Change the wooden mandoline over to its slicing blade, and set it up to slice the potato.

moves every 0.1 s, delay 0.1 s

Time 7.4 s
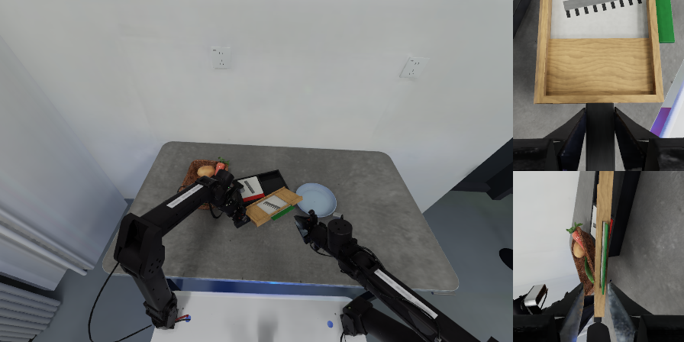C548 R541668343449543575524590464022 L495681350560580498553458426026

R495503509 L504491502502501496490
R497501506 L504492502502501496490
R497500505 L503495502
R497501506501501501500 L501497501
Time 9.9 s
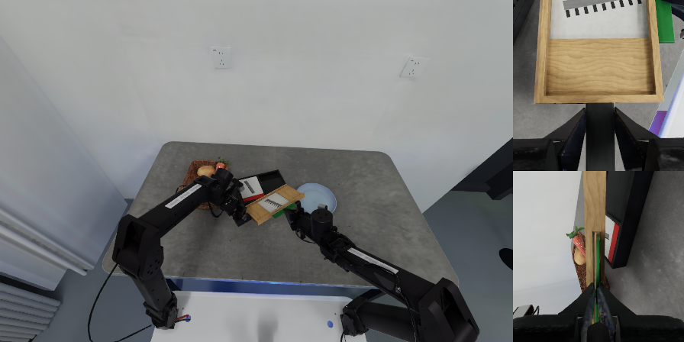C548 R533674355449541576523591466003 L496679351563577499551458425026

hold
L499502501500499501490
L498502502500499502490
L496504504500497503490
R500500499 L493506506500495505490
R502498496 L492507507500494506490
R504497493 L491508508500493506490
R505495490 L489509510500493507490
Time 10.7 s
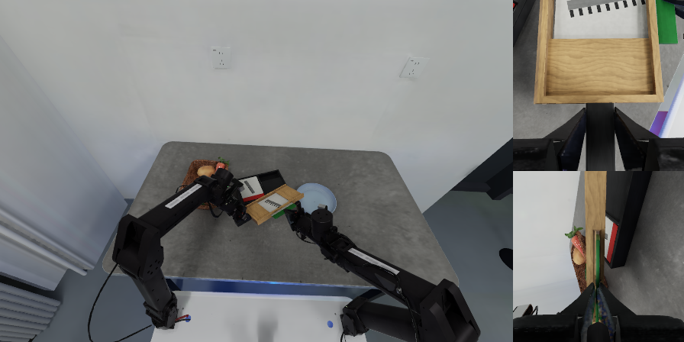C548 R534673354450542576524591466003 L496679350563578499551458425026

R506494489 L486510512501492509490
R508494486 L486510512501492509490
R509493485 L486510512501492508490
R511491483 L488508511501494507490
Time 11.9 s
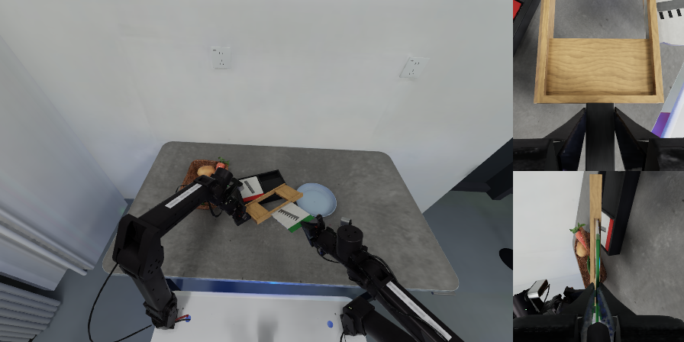C548 R546664336449541576523591466003 L495680352562579501553459426026

R507494490
R506495492 L499501500500500501490
R506494494 L499502499
R505494495 L499502499
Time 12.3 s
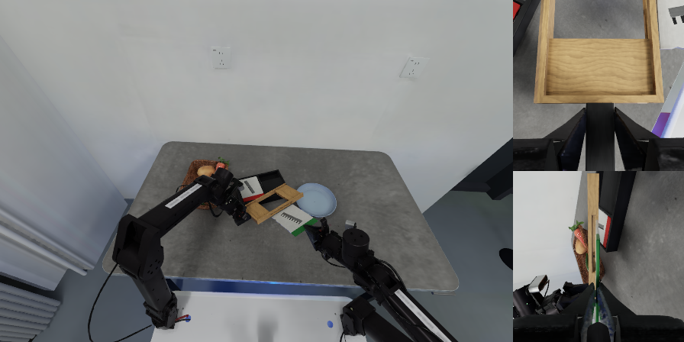C548 R548663333449542575524591465003 L496679352562579501553459426026

R506494495 L499502499
R506494496 L499502500
R505495497 L499501500
R503496499
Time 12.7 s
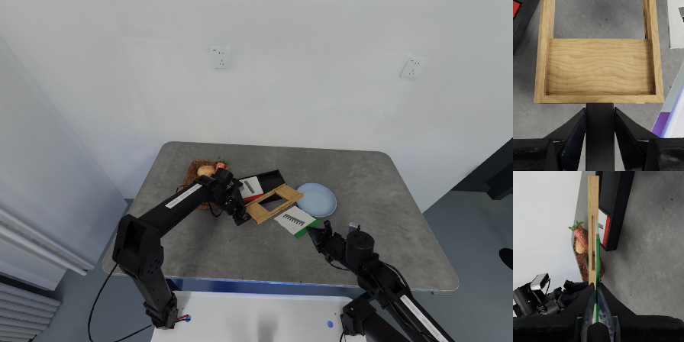C548 R549662331449542575524591465003 L495680351561579501553459426026

R502496500
R501496501
R501496501
R501496501
R501495502
R501496502
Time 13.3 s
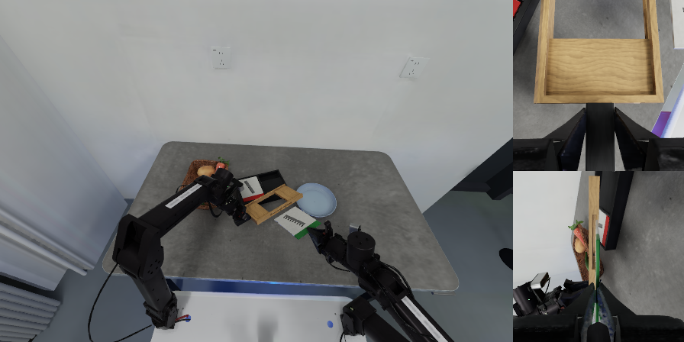C548 R549662330449542575524591465003 L495680351561579501554459426026

R501497501
hold
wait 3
R500498500 L499507496501501500490
R500496500 L498513491503501501490
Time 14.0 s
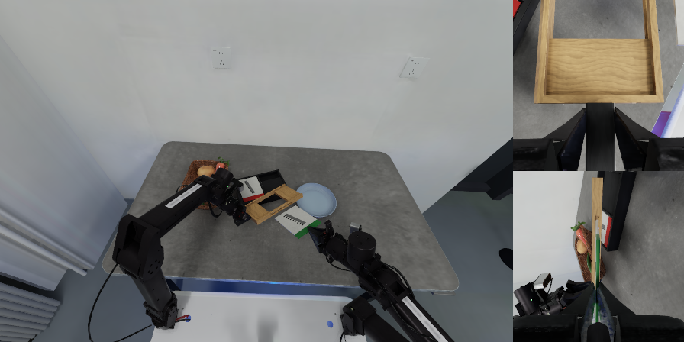C548 R549661331449541575524591466003 L495680351561579501554459426026

R500493500 L497522483506501503490
R500492500 L497526479508501504490
R500494499 L497522483507500504490
R500497499 L496520483509500504490
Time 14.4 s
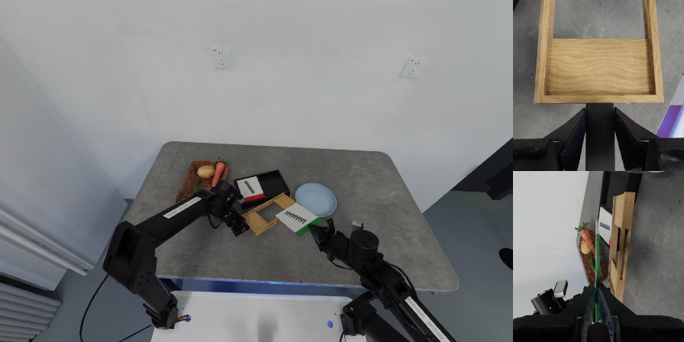C548 R549658331449540576523592467003 L494688344558582504554466423026

R500499499 L496521479511500505490
R499500499 L496520478510500505490
L496519477510500505490
R499502500 L495519476511500506490
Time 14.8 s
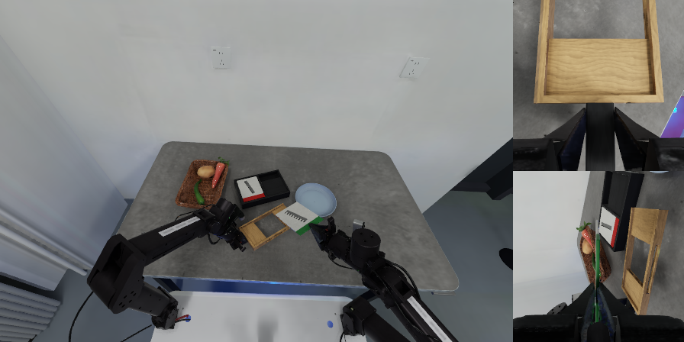C548 R549656331449540576523592467003 L492696334552584512554478419026

R500502500 L495517476511500506490
R500502499 L495519480510499505490
L495522482510499504490
L496523489508499503490
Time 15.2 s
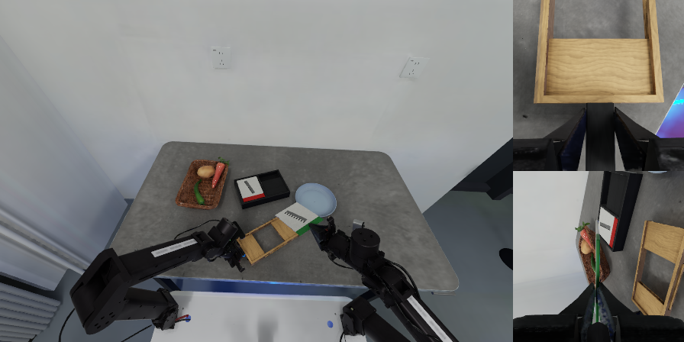C548 R549657331449541576523591466003 L490704324546586521554491416026

L499520496506498501490
L501513502504498500490
L500508503503498499490
L498505502
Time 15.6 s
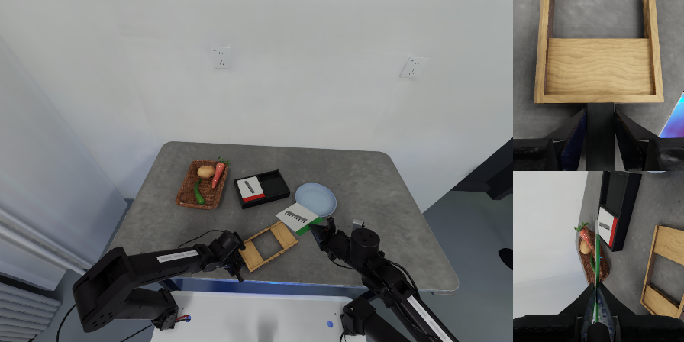C548 R550657331449541576524591466003 L490711321545586525553497415026

L498503502
L497502501501499501525
L497501501500499501525
L497501501500499501521
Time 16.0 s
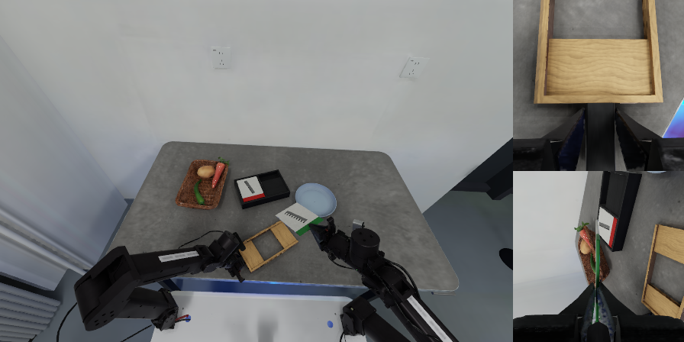C548 R550657331449541576524591466003 L490711322545585526553497415037

L497502501
L497502500
L498501500
hold
R497503510500501501498 L499490500
R495507520500503501498 L499479500
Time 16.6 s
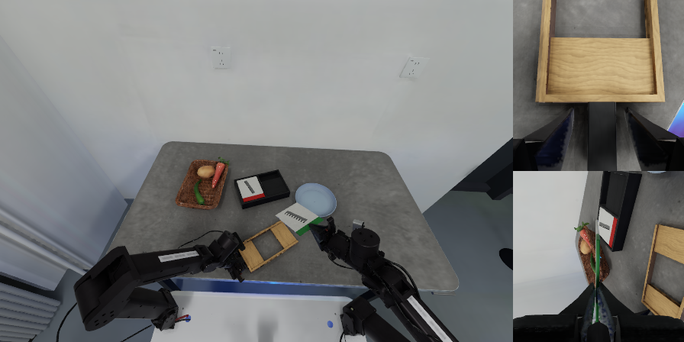C548 R549657331449541576523591466003 L490711322545586526554497416050

R493510531500505502498 L500469504
R492509536501506502498 L499468506
R493508539502507503498 L499468507
R496503526502505502498 L499480504
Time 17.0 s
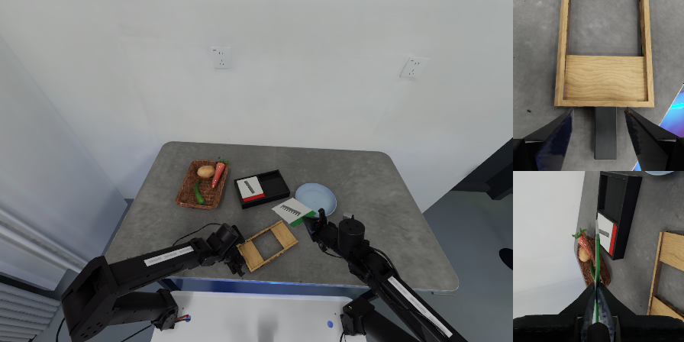C548 R546662342452542577521591463003 L490700324544585527555498417050

R496504526502505502498 L499483508500500500460
R495507531502505502498 L499481515500500500460
R494509538502506502498 L500475522501500499463
R497502526502505502498 L501483513500501499482
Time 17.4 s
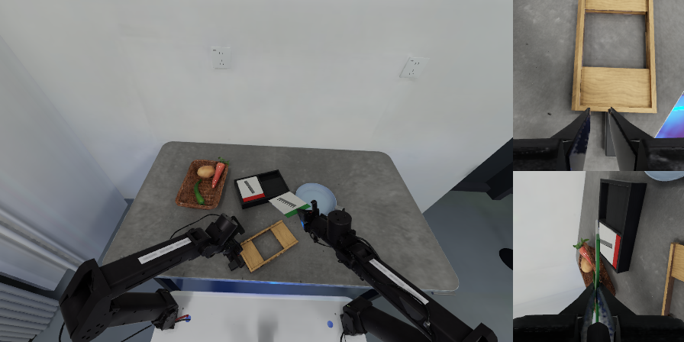C548 R544666352455542579517591462003 L489692329544585528557498418011

R496501526503505502498 L500487516
R494505532502506502498 L500486525500501500500
R493510538501507503498 L500482534502500499500
R496504525501505502498 L501488520
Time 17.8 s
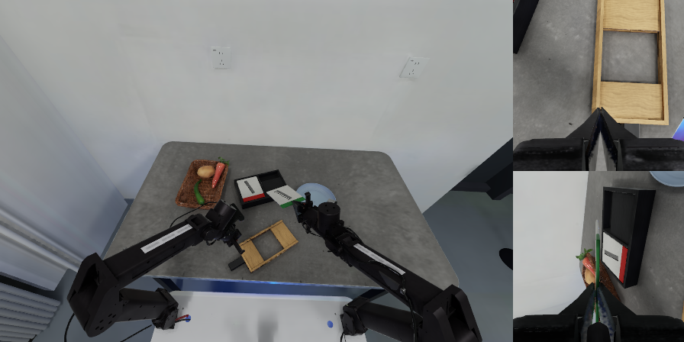C548 R541670364460540582513591461003 L489686340544585530558499419000

R497503525502505502498 L502490520
R495506532502505502498 L502489527500501499500
R494511538501506502498 L502486536501500498500
R497506525501505502498 L502491521
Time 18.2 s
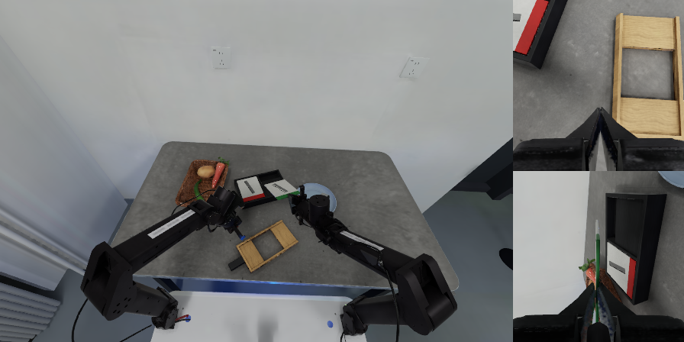C548 R538673373462539584509592461003 L489683348544584531559499419000

R497506525502505502498 L503493521500501499500
R495510530501505502498 L504493528500500499500
R494515536500506501498 L504491536
R494518535500505501498 L505493536501500499500
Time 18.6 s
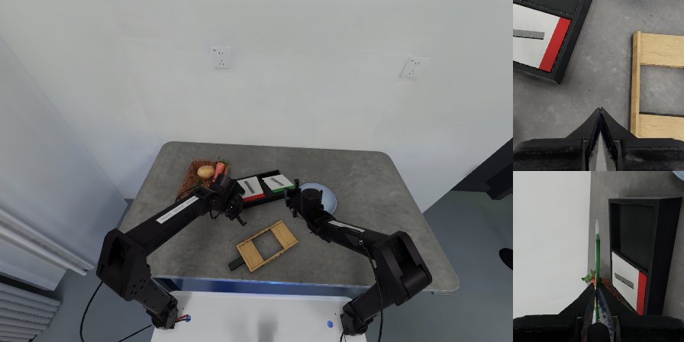C548 R535677385466538586505592461003 L490680361544584532561499421000

R494520533501505501498 L506495536
R494522531501504501498 L507497536500500499500
R496519525501503500498 L508499536500500498500
R497515519 L509500536
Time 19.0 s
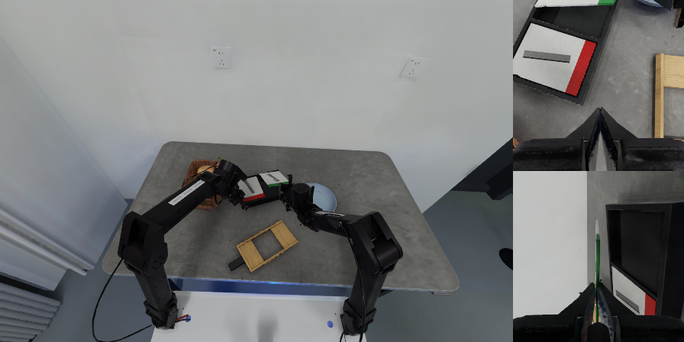C548 R532685396469537587503592461003 L492678376544583534562499422000

R498514515 L509502537500500499500
R500510509 L506502522
R502506504 L507503521500500499500
R503502502 L509503528
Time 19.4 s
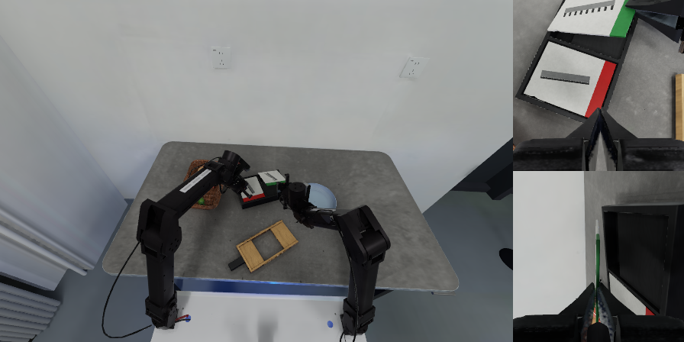C548 R531688399469537588502592462003 L494679386544583535563499422000

R502502502 L510506537501500499500
R502503502 L506506522
R502503501 L506505521499500499500
R501503500 L508503524
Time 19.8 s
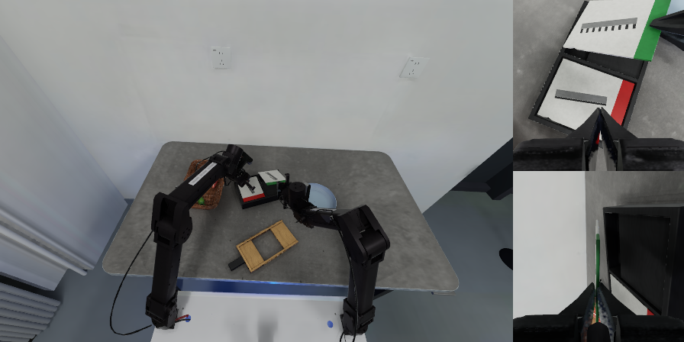C548 R532688400470537588502592462003 L497680398544582537564500423000

R501501500 L507506525
L505507519499500499500
L505505515
L505503508
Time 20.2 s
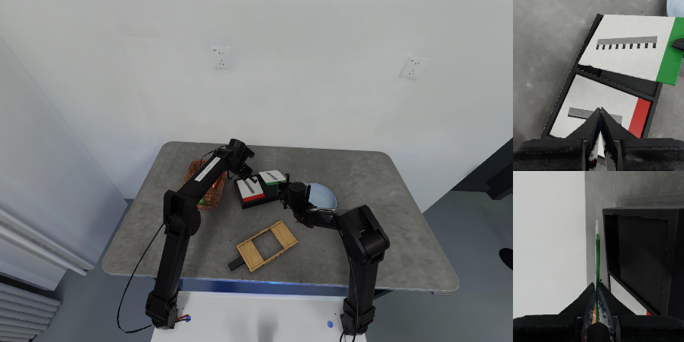C548 R532688400470537588502593462003 L499681406545581538565500424000

L504504506
L504504507
L504505507
L503506506
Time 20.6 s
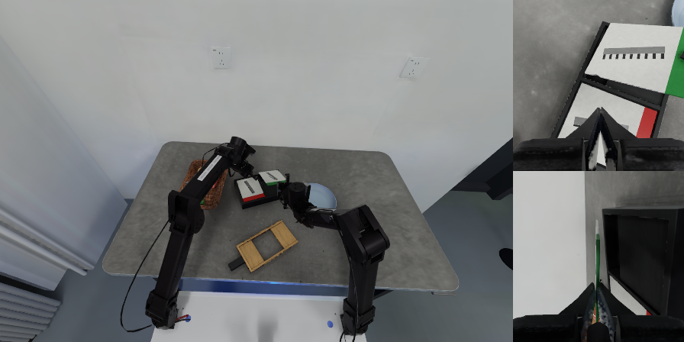C548 R532688400470537588502593462003 L500681410545581538565500424000

L503505506
L504505506
L504505505499500500500
L503505502
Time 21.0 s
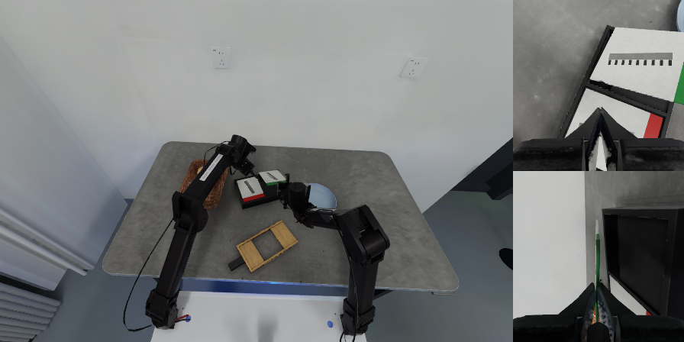C548 R532688400470537588502592462003 L501681412545581538565499424000

L502505500
L501504500
L501504500
L502504500
L502504500
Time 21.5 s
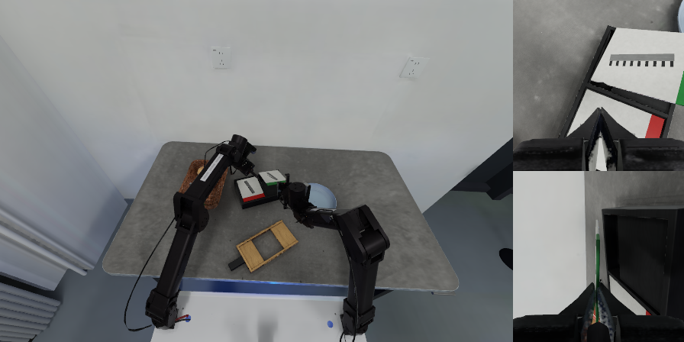C548 R532688400470537588502592462003 L501682413545581538565499424000

L502503499
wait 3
R500501500
R500502500
R500505500
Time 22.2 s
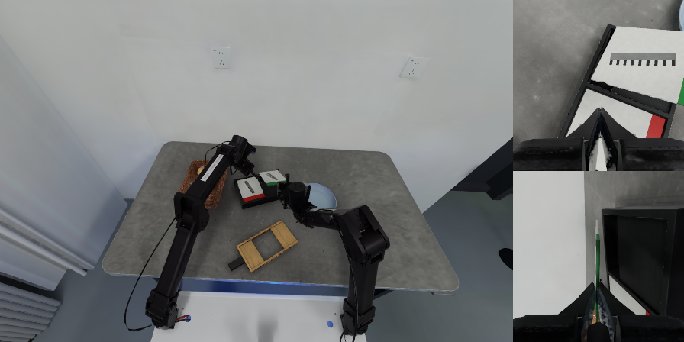C548 R532688400470537588502592462003 L501682413544581538565499424000

R500506500
R501506501
R500506501
R500506501
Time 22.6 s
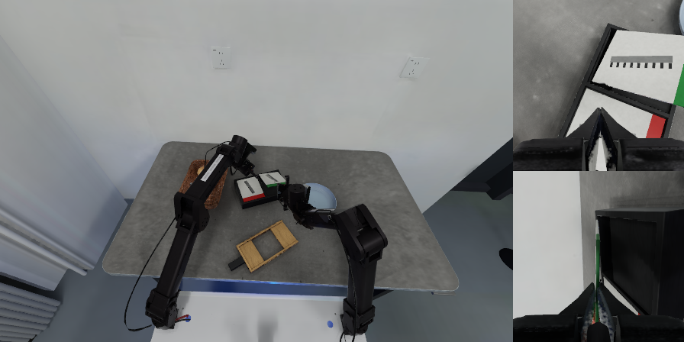C548 R532691400470538588502592461003 L501683413544581538565499424000

R500506501
R502503502
R503501502
R502502502
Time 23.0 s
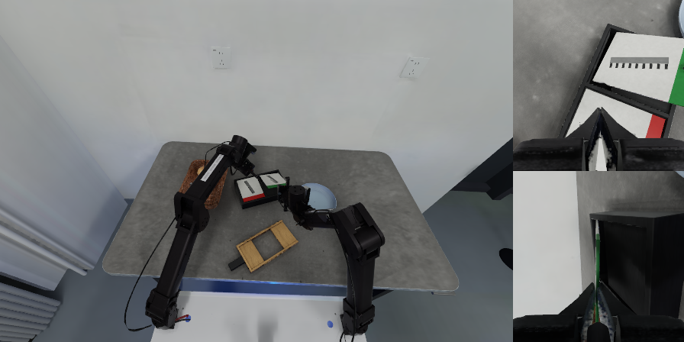C548 R533693400471538588502592461003 L501683413545581538565499424000

R501503502501499499498
R500505502501499497498
R500505502502498496498
R499505502503498495498
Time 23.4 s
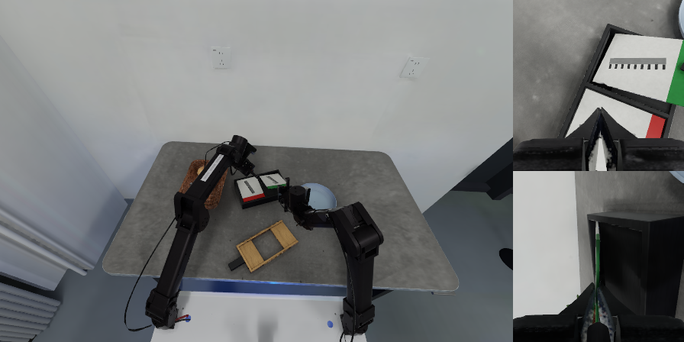C548 R533695400470538588504592461003 L501683413545581537565499424000

R498504503503498495498
R498503502503498495498
R498503502502498496498
R498501501501499497498
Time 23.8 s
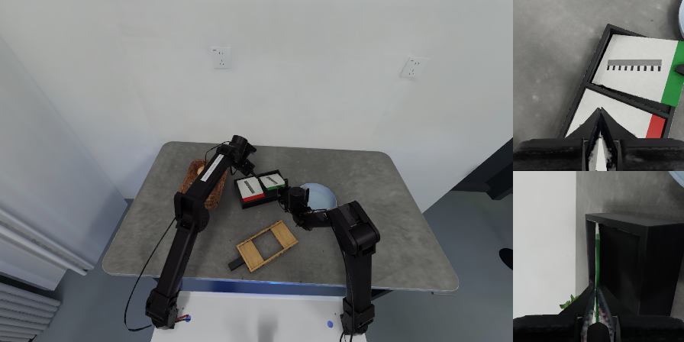C548 R533697401470537588510593464003 L501683413545581537565499424000

hold
hold
hold
hold
R499500500500500500514
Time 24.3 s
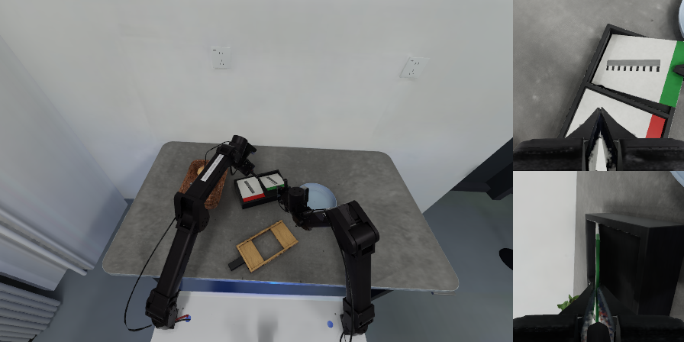C548 R533697401470537588512593464003 L501683413545581537565499424000

R499500500500500500510
R499500500500500500507
hold
hold
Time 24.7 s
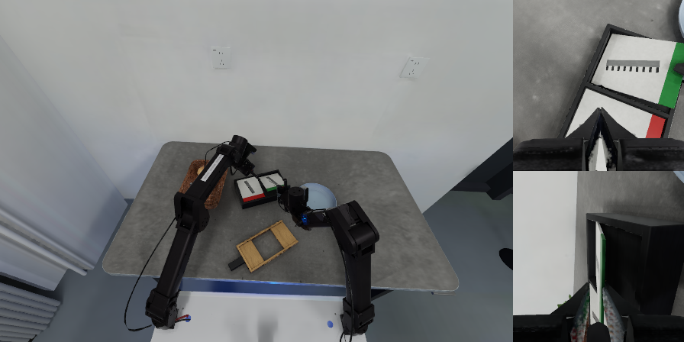C548 R533697401470537588512593465012 L501683413545581537565499424000

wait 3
R501501498
R501502496499500500500 L500500500
R503503492496500499500 L499504502499497500500
R504503489495500498500 L499507503499495501500
R504501487494500498500 L499514505497489502500
R504501485494500498500 L498521506496485503500
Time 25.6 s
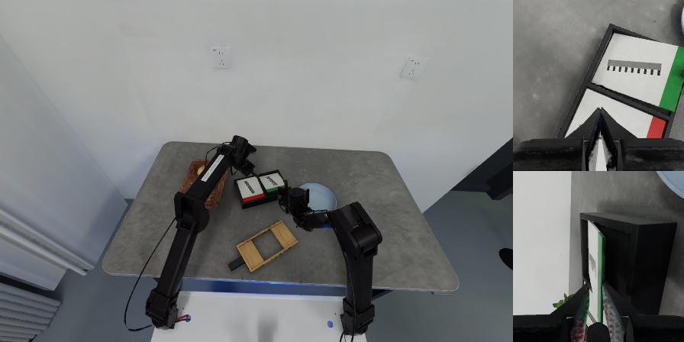C548 R534698398471541586513591461012 L501683413543582538568498427000

R495494485496500499509 L497526508495481504500
R487489486497500500509 L497526510496480504500
R475489487498501500506 L496526508496482504500
R468492488 L496524505496485503500
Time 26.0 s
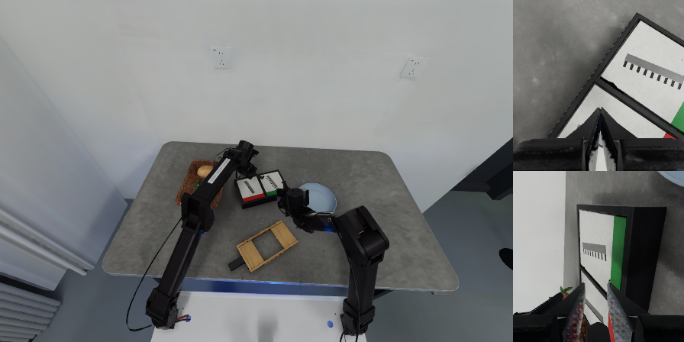C548 R529695393471545584515589457021 L501693415530586542584498445000

R472495491498501499500 L496518504497489503500
R474497493 L496516503499492502500
R477499494497502499500 L496516502499495502500
R478500493 L497513503500497501500
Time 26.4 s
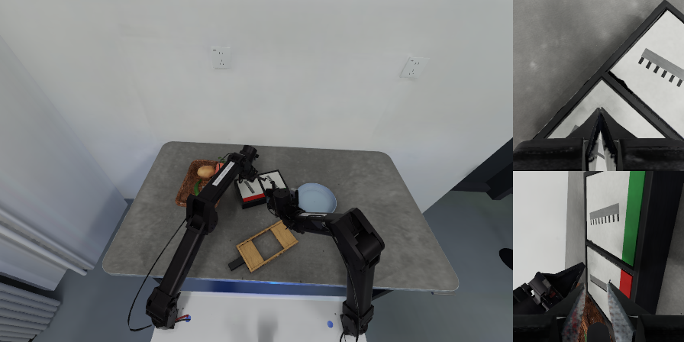C548 R517692390471547584516589456021 L501700415524588541589497454000

R482501494 L498509504
R486501496 L498510502500498501500
R493502498 L498505502
R495501499 L497505502
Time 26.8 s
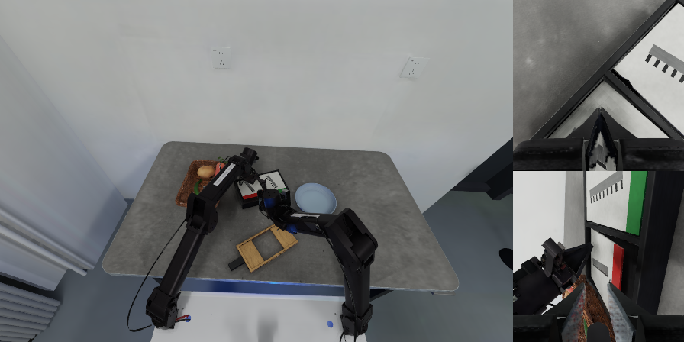C548 R511692388471547583516588455021 L501703416524588542589497455000

R495501499 L497506501
R493501498 L497506500
R493501498 L497506500
R494501498 L497505500
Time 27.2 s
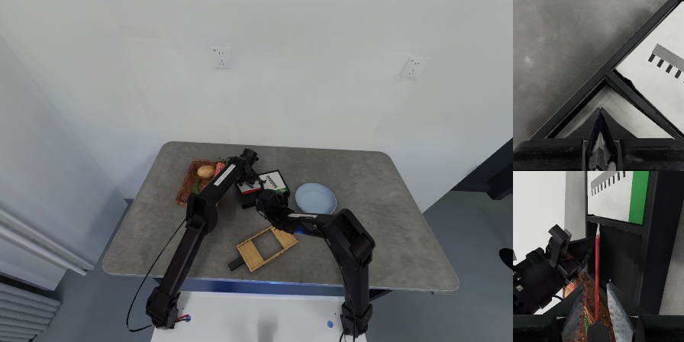C548 R508691388472547583516588455021 L501704416524587542589497455000

R494501498 L497506500
R496501498498500500500 L497506499
R499502499 L497506499
L497505498
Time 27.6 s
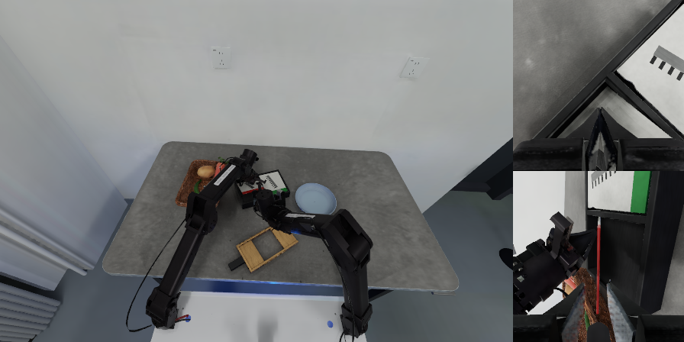C548 R506691387472548583516588455021 L501704417524587543589498455000

L497505498
L497505498
L497505498
L498505498
L498505498
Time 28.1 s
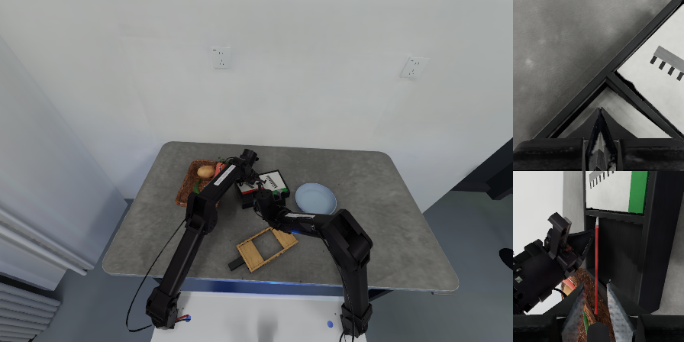C548 R506691387472549583516587454021 L501704417524587544589498455000

L498504498
L499503498
L499503498
L499503498
